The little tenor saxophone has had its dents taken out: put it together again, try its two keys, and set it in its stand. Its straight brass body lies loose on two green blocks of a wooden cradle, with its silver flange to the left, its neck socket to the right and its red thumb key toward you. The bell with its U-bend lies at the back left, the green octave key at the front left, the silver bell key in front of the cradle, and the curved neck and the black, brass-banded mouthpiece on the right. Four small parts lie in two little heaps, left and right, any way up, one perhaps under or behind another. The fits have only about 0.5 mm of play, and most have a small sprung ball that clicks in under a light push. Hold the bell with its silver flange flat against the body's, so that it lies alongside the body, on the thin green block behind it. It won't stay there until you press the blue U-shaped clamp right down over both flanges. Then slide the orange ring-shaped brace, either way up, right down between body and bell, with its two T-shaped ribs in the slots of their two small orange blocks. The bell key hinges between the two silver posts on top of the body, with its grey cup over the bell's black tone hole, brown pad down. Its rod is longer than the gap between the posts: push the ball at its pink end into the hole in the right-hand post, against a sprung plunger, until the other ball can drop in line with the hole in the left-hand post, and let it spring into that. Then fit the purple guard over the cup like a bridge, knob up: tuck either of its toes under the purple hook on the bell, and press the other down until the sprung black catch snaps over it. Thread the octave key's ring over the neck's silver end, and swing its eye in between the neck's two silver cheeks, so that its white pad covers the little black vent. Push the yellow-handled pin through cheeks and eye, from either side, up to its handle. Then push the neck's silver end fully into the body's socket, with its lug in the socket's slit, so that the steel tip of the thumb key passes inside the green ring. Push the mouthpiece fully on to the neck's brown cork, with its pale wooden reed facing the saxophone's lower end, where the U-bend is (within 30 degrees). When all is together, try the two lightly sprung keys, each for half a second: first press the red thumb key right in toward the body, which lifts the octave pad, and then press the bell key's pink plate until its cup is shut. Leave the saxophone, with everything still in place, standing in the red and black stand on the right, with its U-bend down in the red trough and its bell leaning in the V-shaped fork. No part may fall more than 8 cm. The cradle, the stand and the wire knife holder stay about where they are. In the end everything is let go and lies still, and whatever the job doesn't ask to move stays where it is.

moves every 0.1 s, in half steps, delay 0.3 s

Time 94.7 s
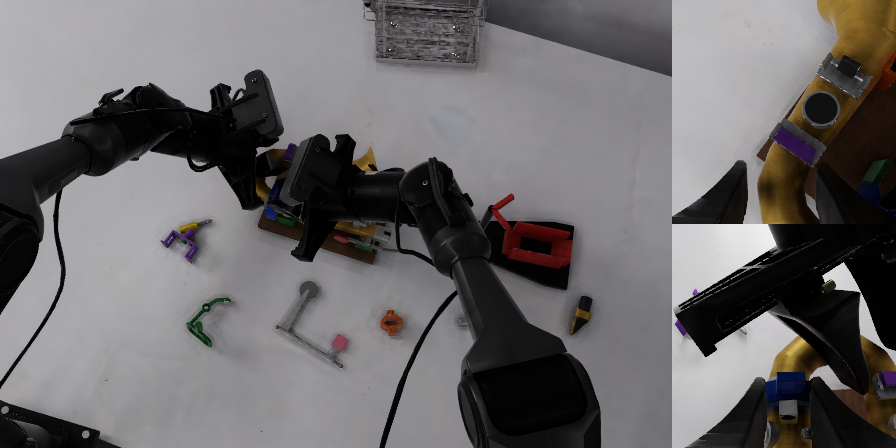C570 R482706338423558526533501594021 L481710353555581521528505404036

R536486483497502497500 L513450459482486498500
R550476478 L526442448477482495500
R543478483 L523454458484488497500
R552476473494508496500 L526452459484486497500
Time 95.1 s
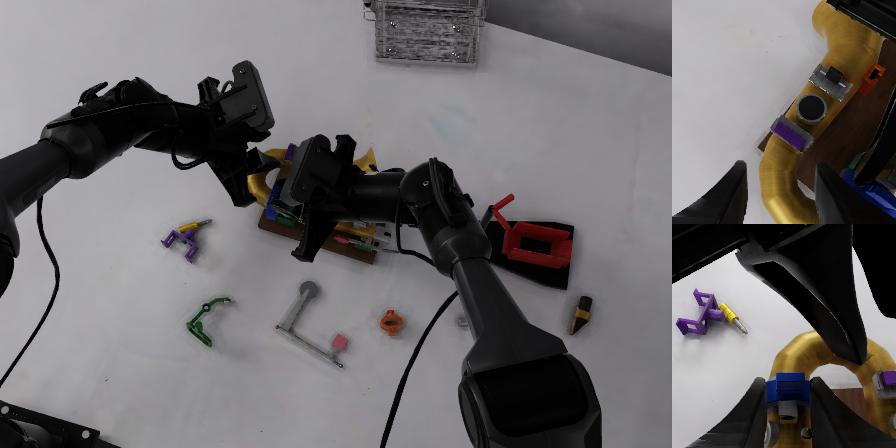C570 R482705338423558526533501594021 L479702351555581522532503405036

R560472460491514493500 L526450459483484500500
R570468452488522489500 L533442454480480498500
R558474471492518490500 L523454464485484499500
R561476474492520490500 L521460465485484501500
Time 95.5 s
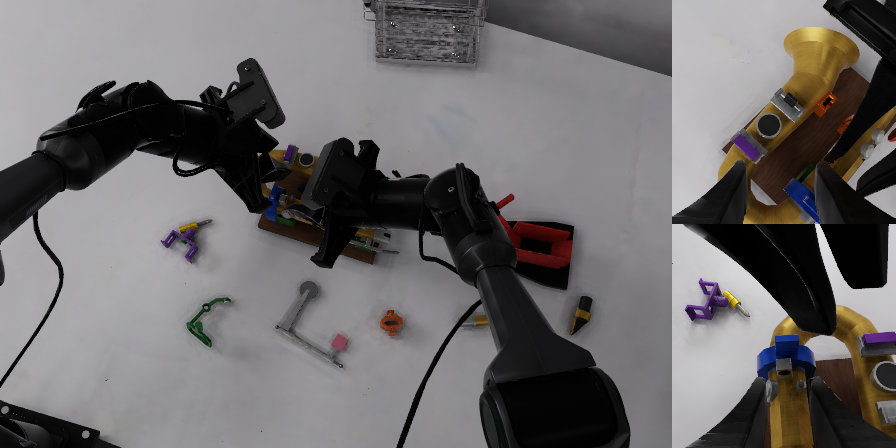C570 R489702334425560527537504593021 L484694344555581519541493409036

R569478467492524488500 L523464464485482501500
R581478459489528487500 L530458458484478502500
R562482472492520490500 L521466469488484502500
R564488471492520490500 L519474470487482505500
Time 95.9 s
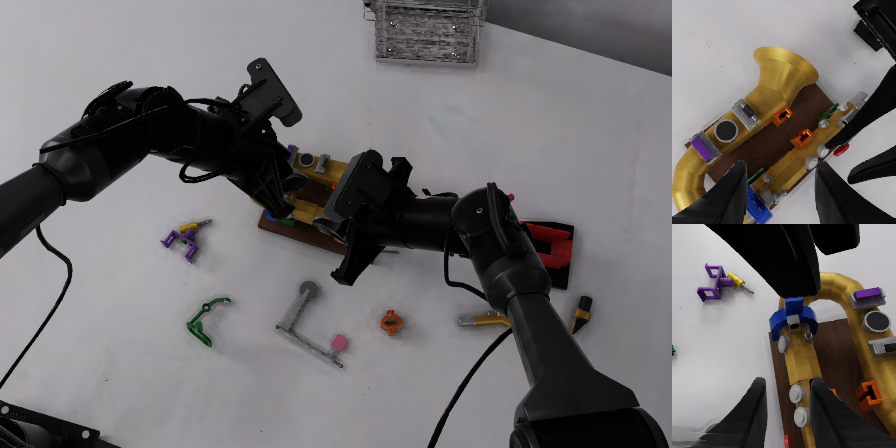C570 R498698328431565531546507588021 L489687338554583516550484415036

R568492465490524489500 L522480467487480505500
R582492456487528488500 L526480459483476506500
R562492472492520490500 L517482471489484504500
R562498472492520490500 L516488473489482506500
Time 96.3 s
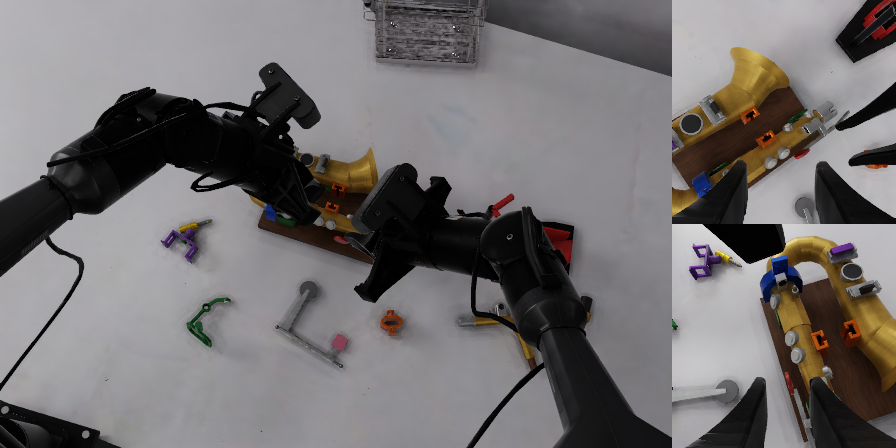C570 R508695322438570536557509582021 L493683332551585514559477422036

R569504467490524491500 L518494472490480508500
R582508456489528487500 L524496466486476509500
R561506470492520490500 L515498478492484507500
R562510472492520490500 L514506478491482510500
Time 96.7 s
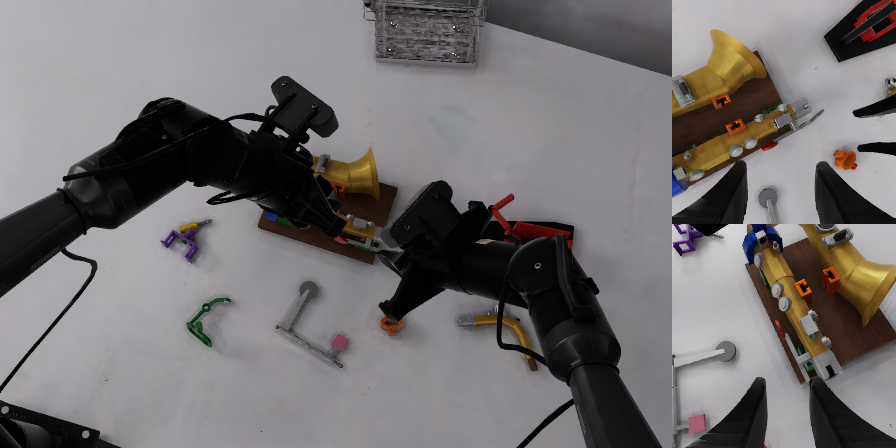C570 R517694316446575538567510574021 L497681326547587512568473431036

R567518468492522490500 L515516478491480512500
R579524459489526487500 L522520471488476515500
R561518470492522490500 L516516479491482512500
R561522470492520490500 L514522480492480513500
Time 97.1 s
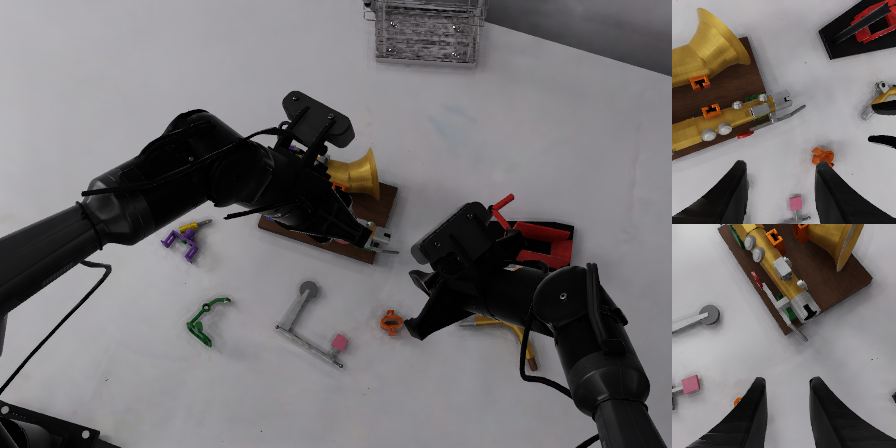C570 R527695310454579540575511565021 L501681321543589512575471441036

R566526466492522488500 L515528478495478515500
R573534461490524489500 L520532472493474515500
R577538460489526487500 L522542467493470517500
R577542460489526487500 L526548465495468521500
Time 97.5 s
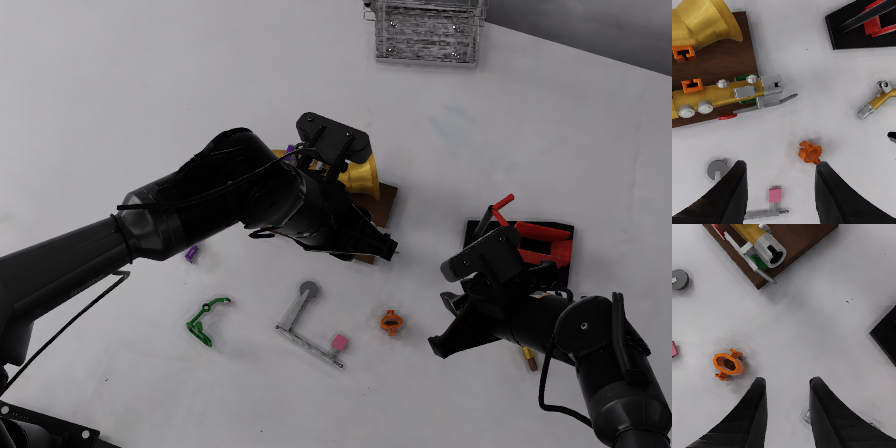C570 R536699304463583541583511554021 L504684316536593511583473452036

R563534467492522490500 L520542474498472518500
R560532470494520489500 L520548472500470519500
R560532470494518489500 L523556470503466520500
R550526478495514491500 L519548476504472518500
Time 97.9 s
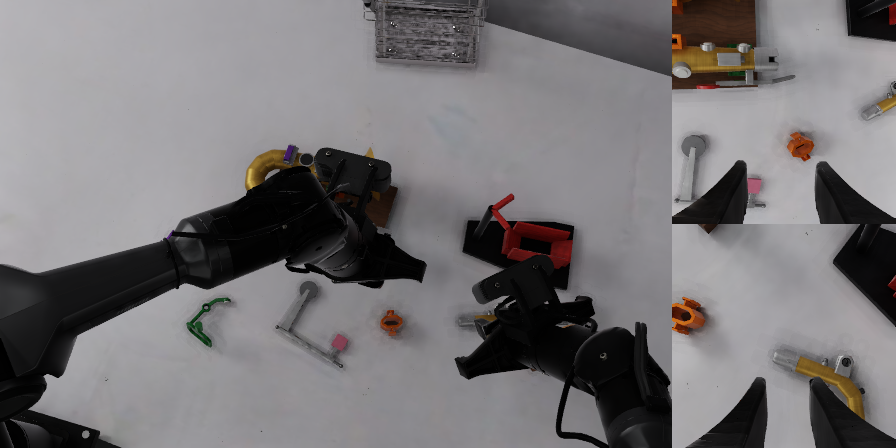C570 R547705297473588539590509542021 L509690309526596511592479467036

R546524480495514491500 L518554474506472517500
R540522482495512493500 L517552477508472516500
R538524480495512493500 L518550479509472514500
R531520485495508493500 L515546482511476513500
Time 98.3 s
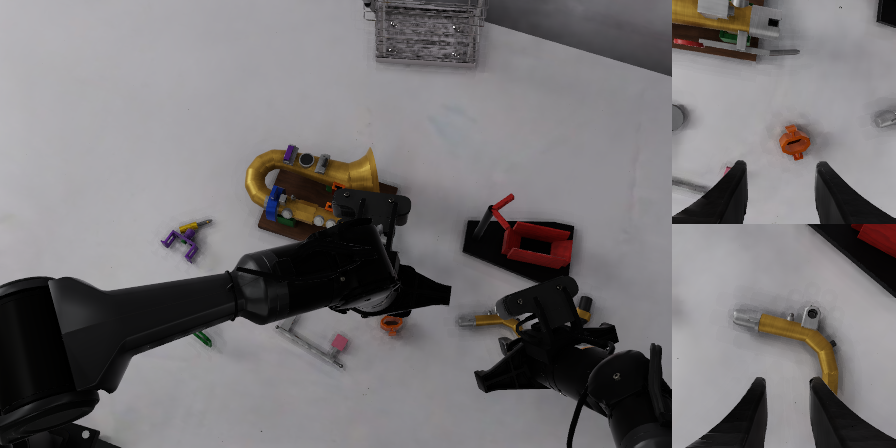C570 R554710293480590538594507533021 L513699304514598514598488483036

R523518488496506495500 L510538486512480511500
R519514489496504495500 L507530491512484509500
R518514490497504497500 L506524494511488507500
R516514492 L506518498508490506500
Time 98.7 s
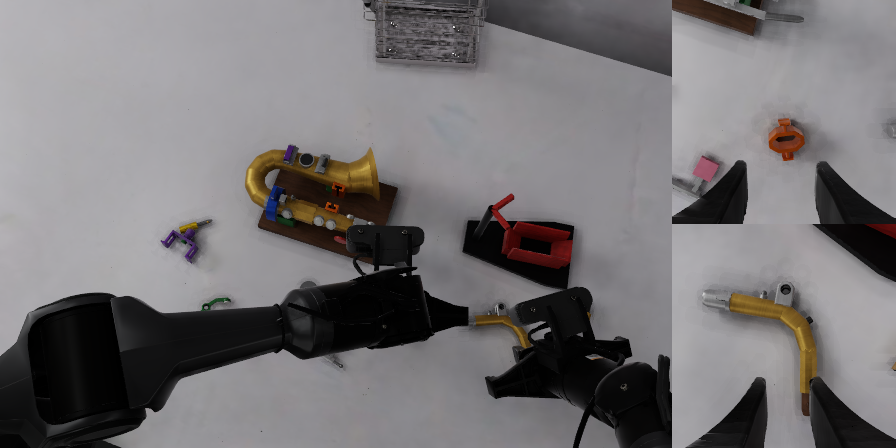C570 R558712291484591538596505528021 L517707299506598519600495496036

R514512493 L504516499508492506500
R513512493497502497500 L503514501506492506500
R511510494 L502514499506492506500
R509510495 L499510503506494504500
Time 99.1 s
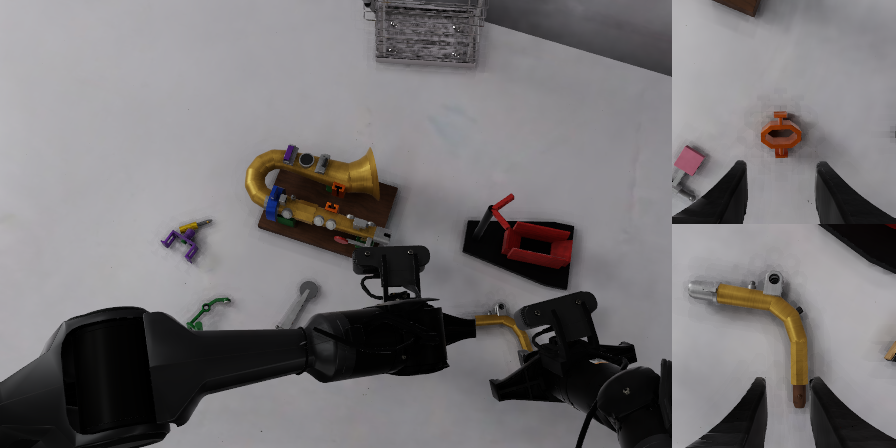C570 R560713290486591538596504526021 L518711296502597523600497503036

R513512493495502498500 L498504505506498504500
R514512491495504498500 L496500508505500502500
R512512492 L496500508
R511510494 L496500508
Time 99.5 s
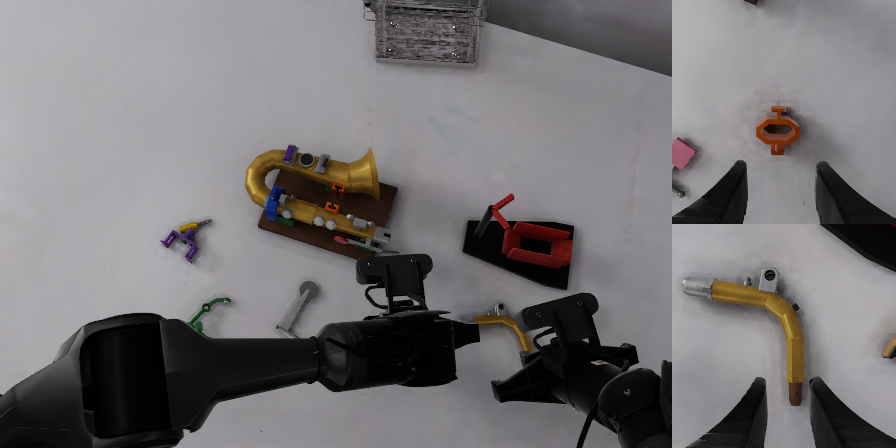C570 R561714289486591538597504526021 L519714295500597524600499507036

R509508495 L496500508
R509508495 L496500506
R509508495 L497502503
R509508495
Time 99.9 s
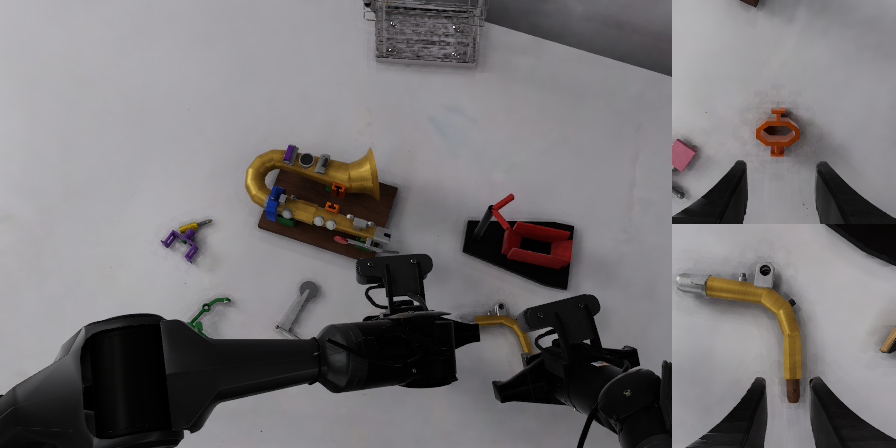C570 R561714289487592537597504524021 L519713295499597525600499507036

R507506495
R504504499
hold
hold
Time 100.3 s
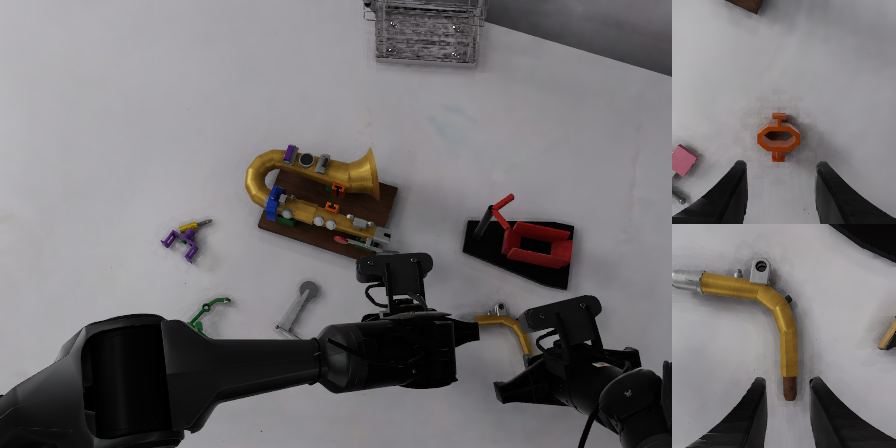C570 R562715289487592537597504524021 L519713296499596527600499507036

hold
hold
L498512511500500500509
L497520520500500500509
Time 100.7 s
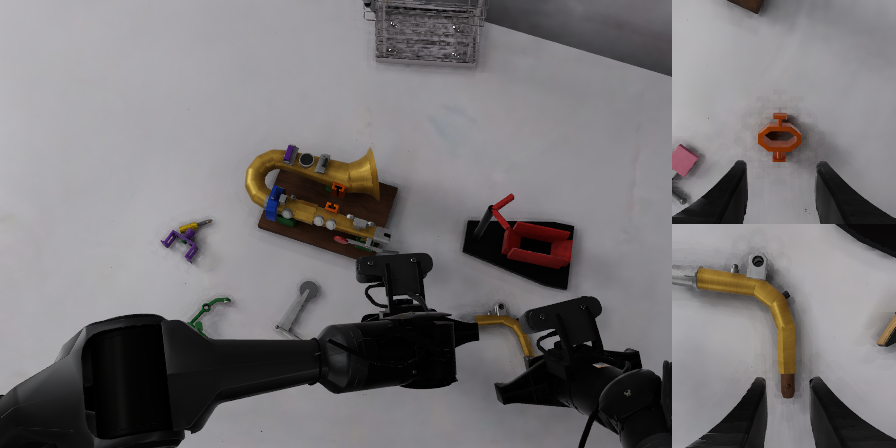C570 R562716288488592536597504524021 L519714296499596527600499507036

L497524527500502500505
L499524528
L501520527
L501514521
L501514515
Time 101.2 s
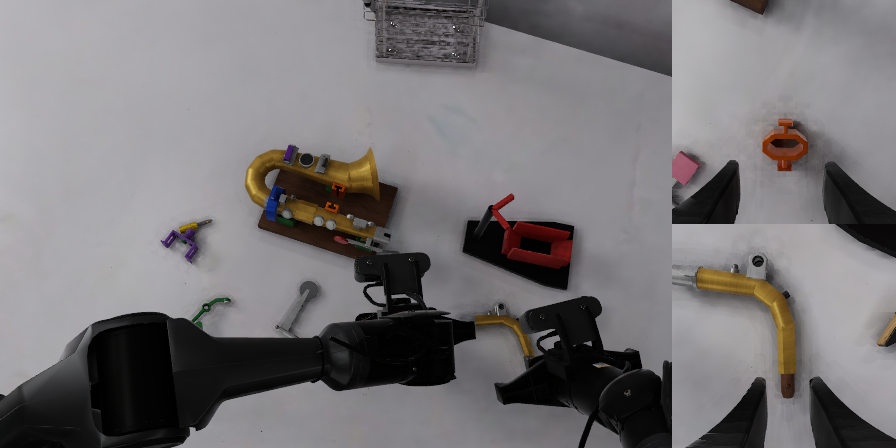C570 R562716288488592536597504524021 L518716297497596526600501507045

L500516513
L500518513
L501520515
L502516512
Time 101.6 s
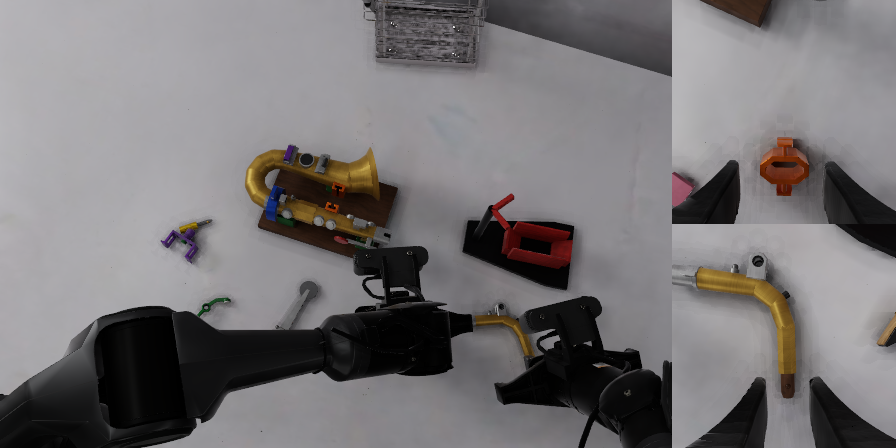C570 R562716288488592536597504524021 L518718299497596526600501507045

L501510510
L501504508
L501502508
L501502508
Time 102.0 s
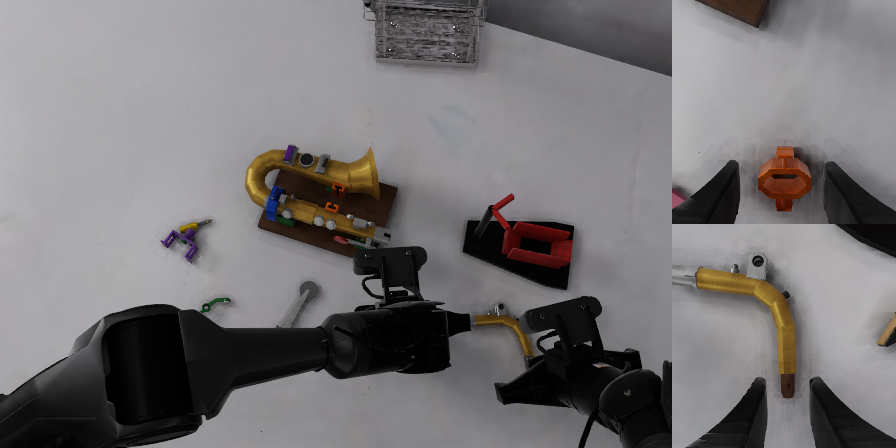C570 R562716288488592536597504524021 L518721300497596526600501507045

L501502508
L500502506
L499500504
hold
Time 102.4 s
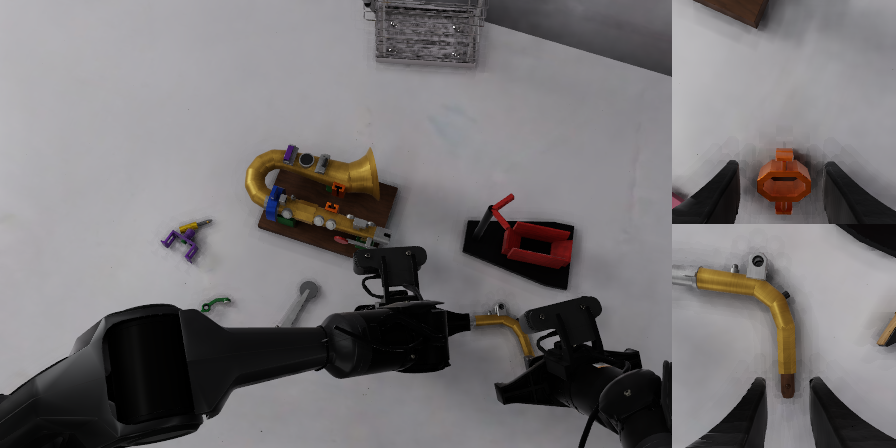C570 R562716288488592536597504524021 L518721301498596526600501506045

hold
hold
hold
L502498499500498500460
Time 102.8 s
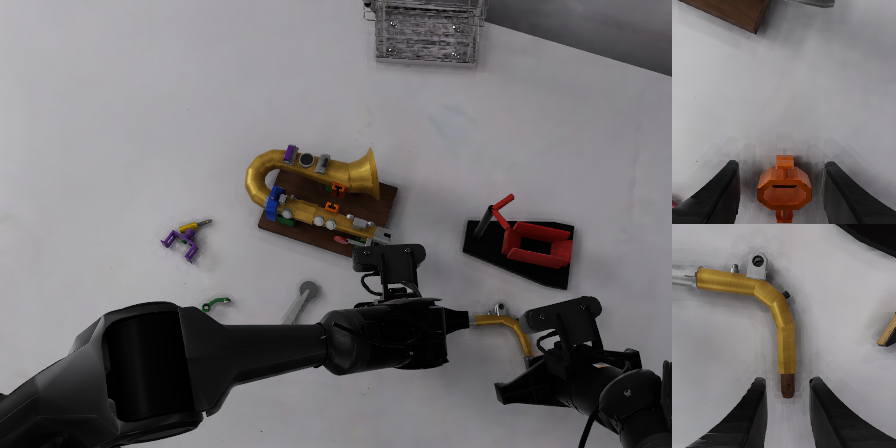C570 R562716288488592536597504524021 L518722301498596526600500506045

L502498499500498500460
L500500500500498500470
L502500499499500498474
L504500499499500498474
L502500499500500500474
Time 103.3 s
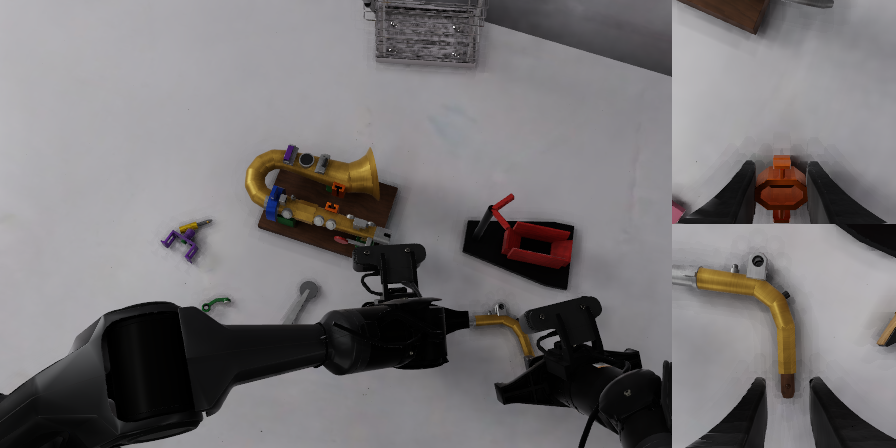C570 R562716288488592536597504524021 L518721301498596526600500506027

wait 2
L500474500
L498450501
L485420529500510500490
L473398554498516501490
L460396580498522501490
L454402591498526501490
L456428586498526501490
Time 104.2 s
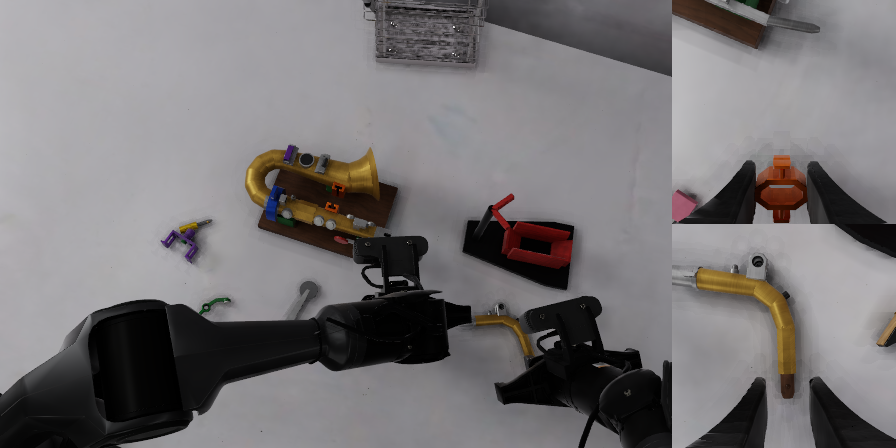C570 R562716288488592536597504524021 L517715304499596527600500503027

L460448580498526501490
L466462571497524499490
L467480569497524499490
L470492566497522499490
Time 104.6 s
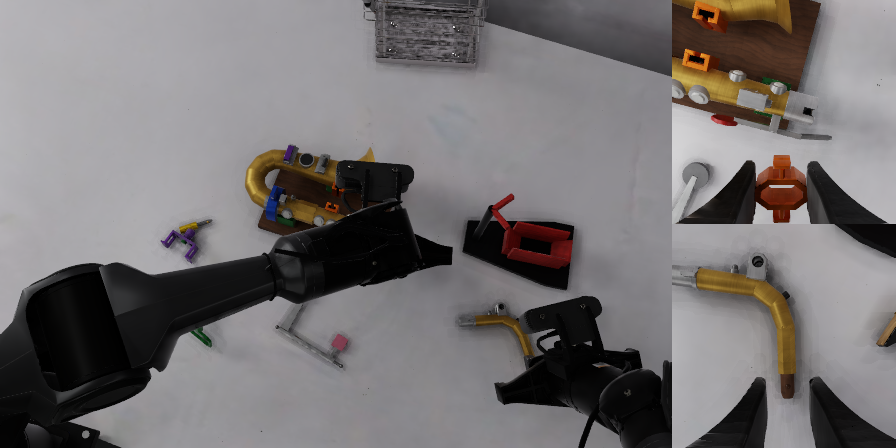C570 R562716288488592536597504524021 L511701319502596527599500490027

L476498557499520498490
L483500548499518496490
L494502532499512496490
L497510520499510496490
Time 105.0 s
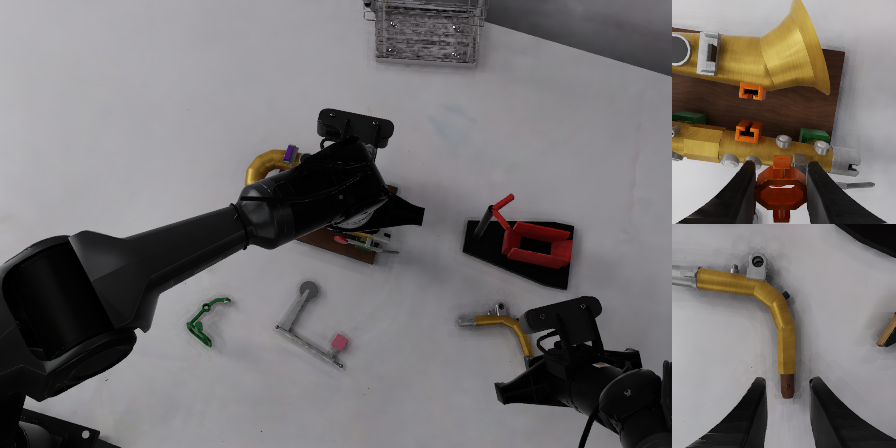C570 R562716288488592536597504524021 L504699331504597524598502478027

L501516515499506498490
L502520512499506498490
L499522509
L498520507
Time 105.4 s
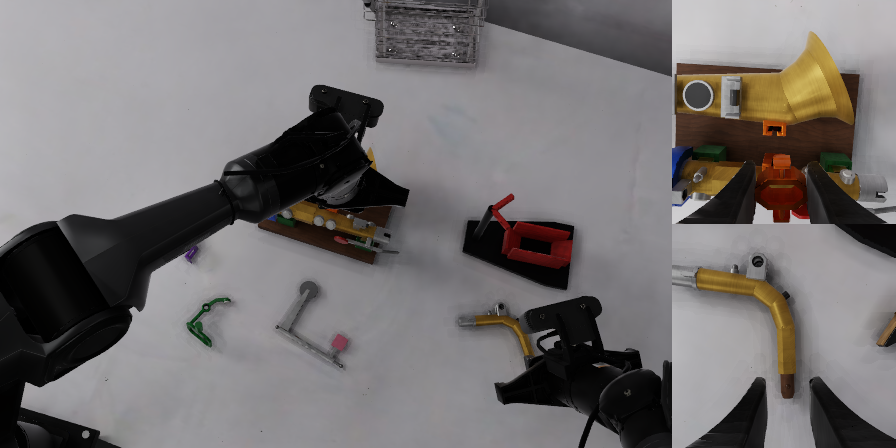C570 R562716288488592536597504524021 L502700337506597524596501471027

L496520508497504499490
L496520506
L498518505
L501514502
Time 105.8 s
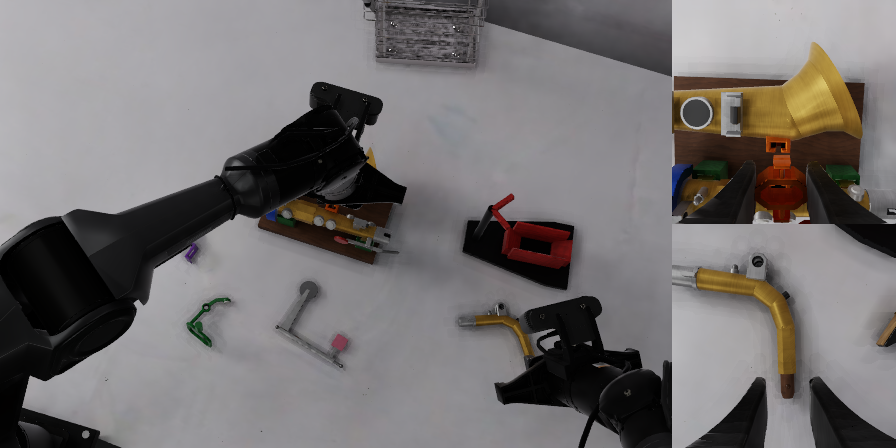C570 R562716288488592536597504524021 L501702339507597524595501469027

L501510497
L501506496
L501504497
L501504496
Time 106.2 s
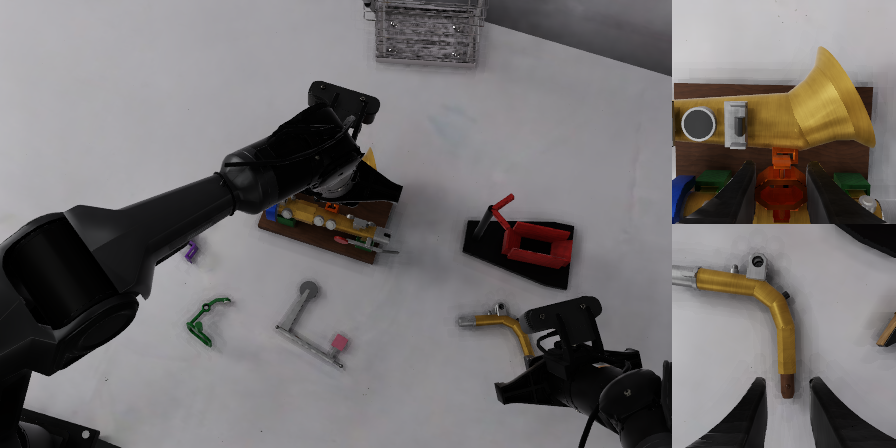C570 R562716288488592536597504524021 L501704340507597524595501468027

L501504497
L501504497
hold
hold
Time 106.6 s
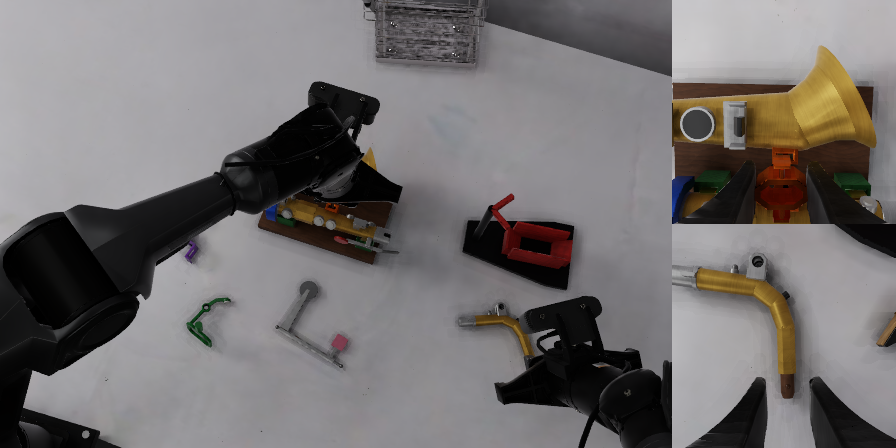C570 R562716288488592536597504524021 L501704340507597524595501468027

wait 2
L503502497
L504502492502500499490
L504502492
L502500495
L504500499
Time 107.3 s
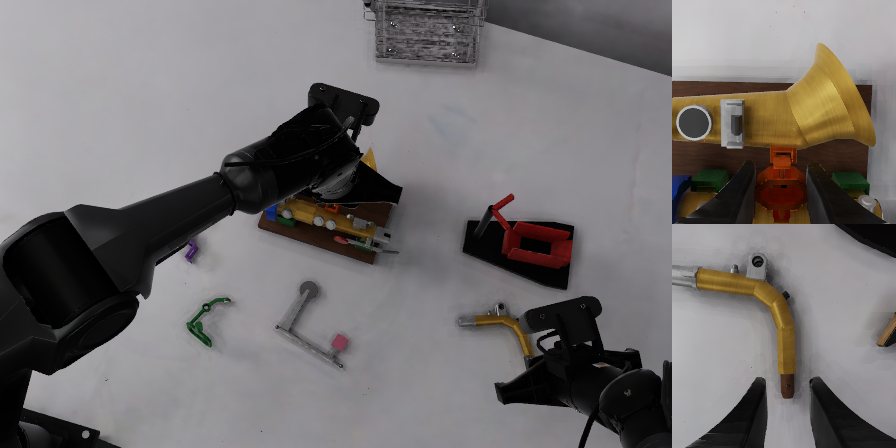C570 R562716288488592536597504524021 L501705340508597523595500468027

L504502499
L504500499
hold
hold
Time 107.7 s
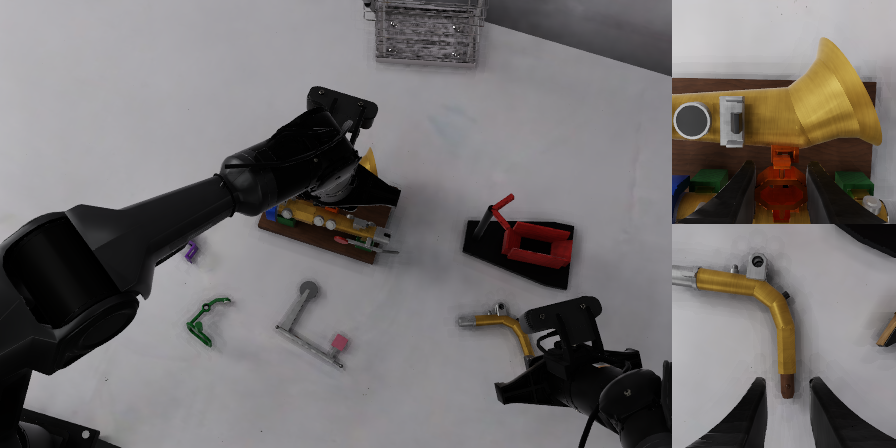C570 R562716288488592536597504524021 L500706340508597523595500468027

hold
L501504497
L501510496
L499512496501500502490
L499514496
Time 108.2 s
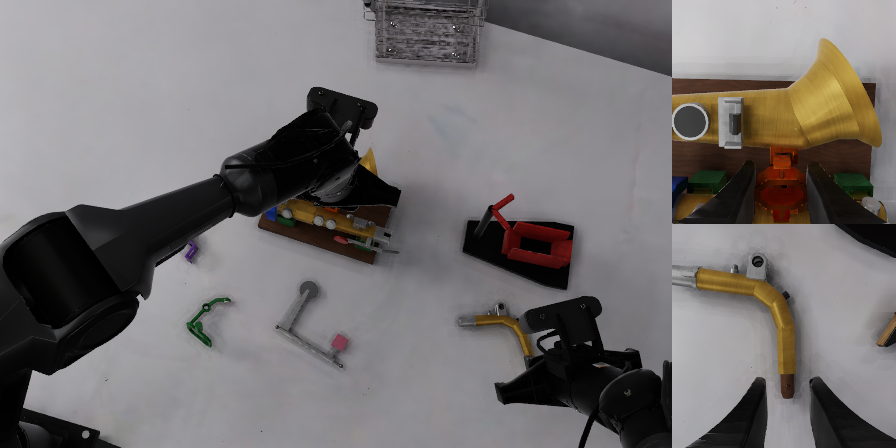C570 R562716288488592536597504524021 L501706340508597523595500468027

L496516495499502504490
L496518495
L494520494
L494522494498500505490
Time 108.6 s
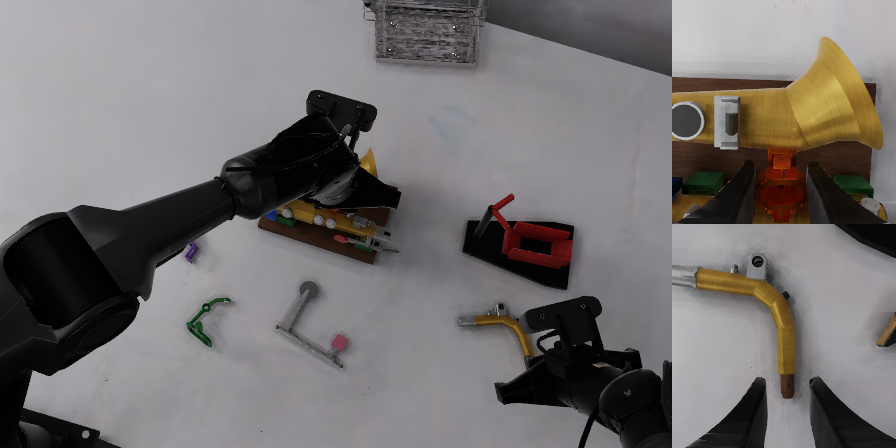C570 R562716288488592536597504524021 L501708340509597524595499469027

L494522494498500505490
L491524493496500506490
L490524491496500508490
L490522491496500508490
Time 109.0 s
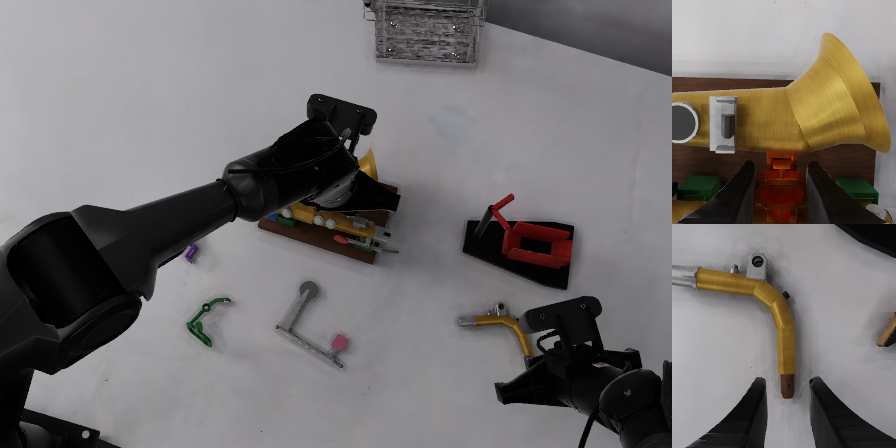C570 R562716288488592536597504524021 L501710339509597524595499469027

L490524491496500508490
L488528489496500508490
L488530489496500508490
L488528489496500506490
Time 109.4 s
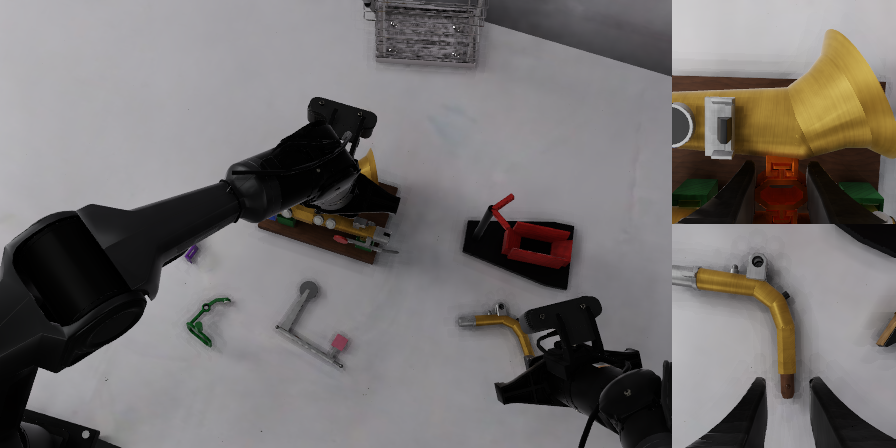C570 R562716288488592536597504524021 L501711339508597523595500469027

L488528489494500506490
L488528489494500506490
L488528489494500506490
L488528489494500508490
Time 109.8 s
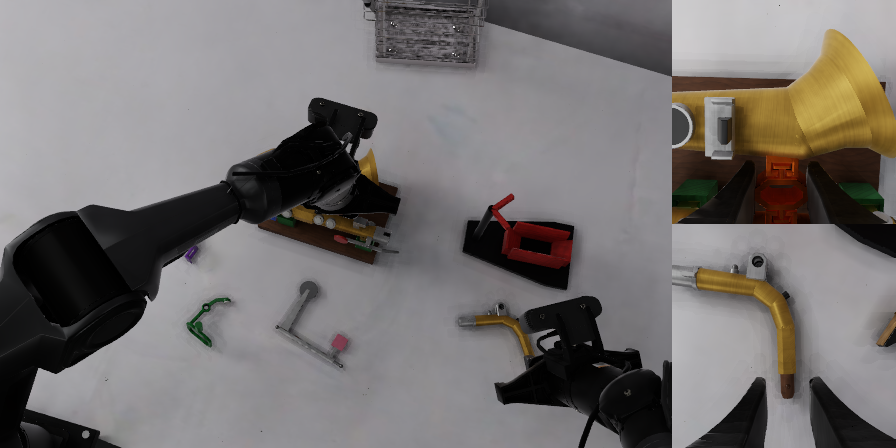C570 R562716288488592536597504524021 L501711339508597524595500468027

L488528489494500508490
L488528489494500508490
L488528489494500506490
L492514496497500503514
L498502501500500500509
L498504501500500500507
hold
L499472490500504500500
L494446477499508503500
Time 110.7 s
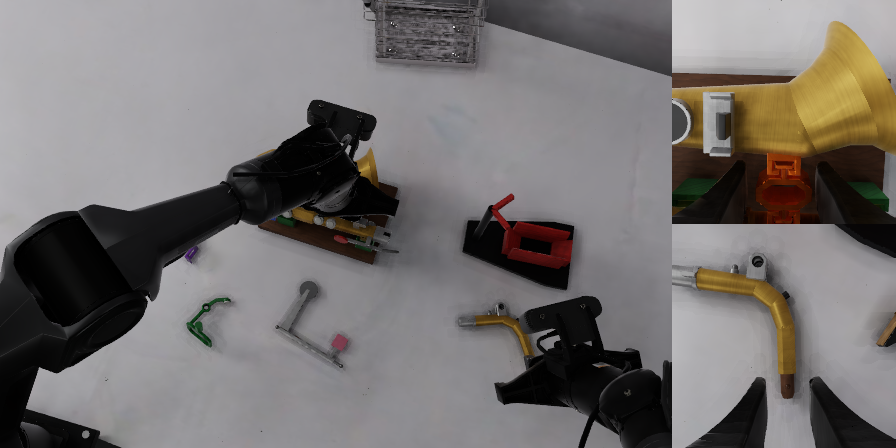C570 R562716288488592536597504524021 L500712339508597523595500468036

L490438465499524503500
L488442460499538504500
L488454453498546505500
L488464453498548505500
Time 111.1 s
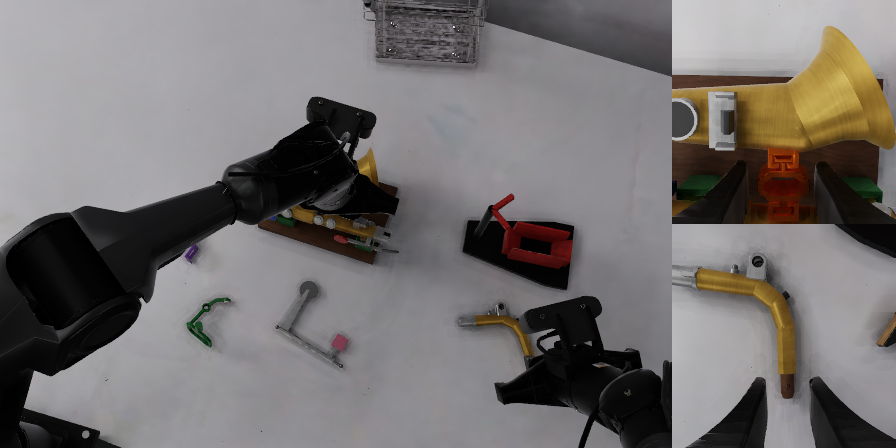C570 R562716288488592536597504524021 L500708338508597524594500466036

L487466452498550507500
L486468454500550506500
L486472454499550504500
L486474454499550504500
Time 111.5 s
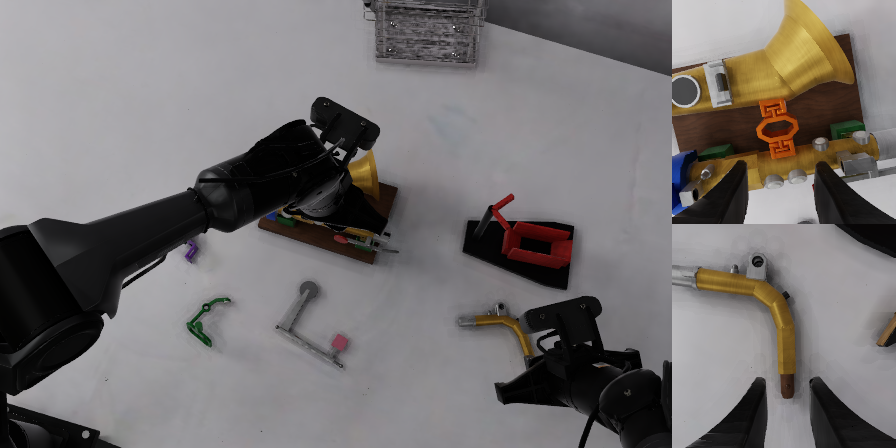C570 R562716288488592536597504524021 L498701333512597521584502446036

L488480453498550505500
L490482455499550504500
L490488455499550504500
L488492453499550504500
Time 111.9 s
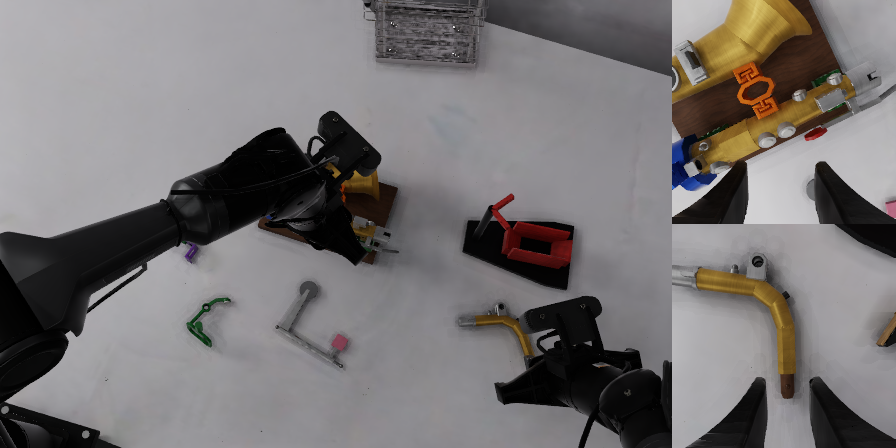C570 R562716288488592536597504524021 L496697326514597517566504425036

L488496455499552504500
L490500455499552503500
L491506457499550503500
L493510456501550502500
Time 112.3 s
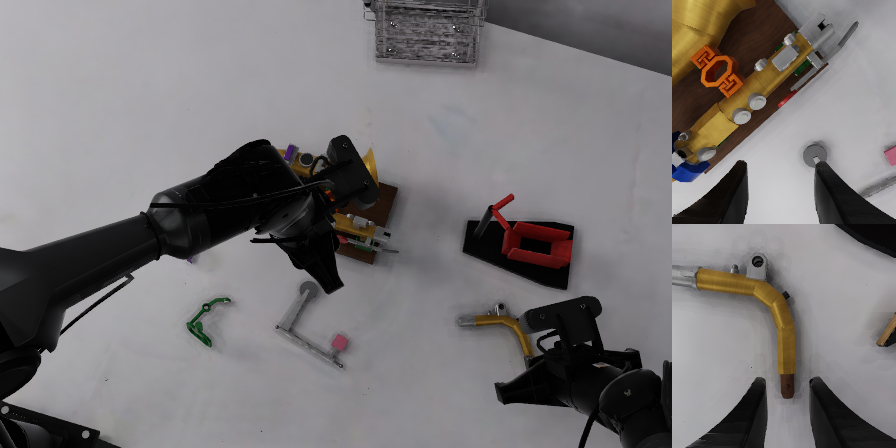C570 R562716288488592536597504524021 L493696320516598513544505410036

L494516458501550502500
L494518458501550502500
L494524458500550500500
L491526457500550500500
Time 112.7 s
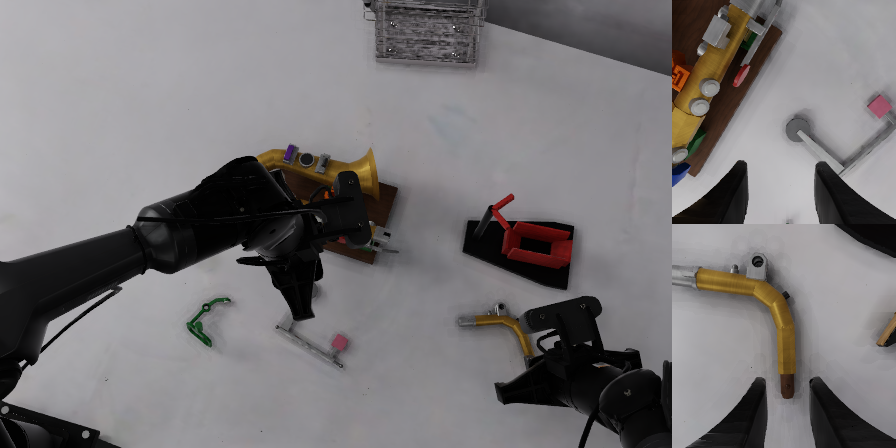C570 R562716288488592536597504524021 L491698313516598507518505402036

L491532457501550502500
L492536458501550502500
L494536460501548502500
L496534465500542500500
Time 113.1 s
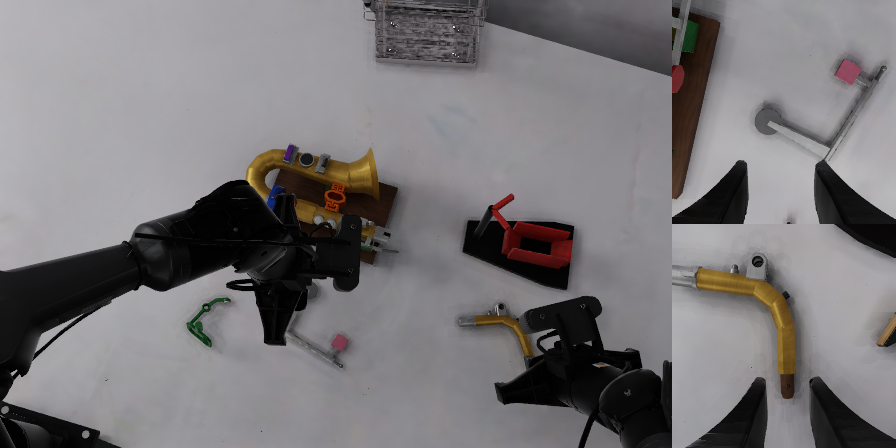C570 R562716288488592536597504524021 L488703307515599502491504401036

L496530470500534500500
L497520480498522501500
L498518482498518501500
L498518484499516503500
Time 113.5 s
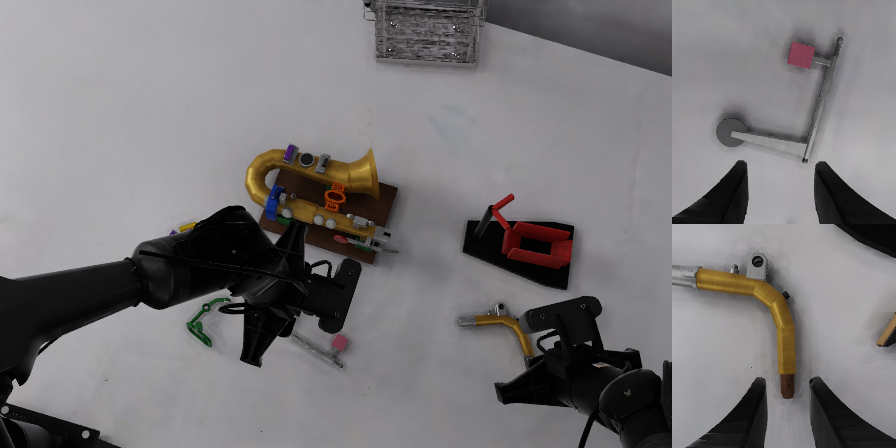C570 R562716288488592536597504524021 L487709301515599499466504406036

L498520482499516503500
L498520482499516503500
L496518482499516503500
L497518484496514501500
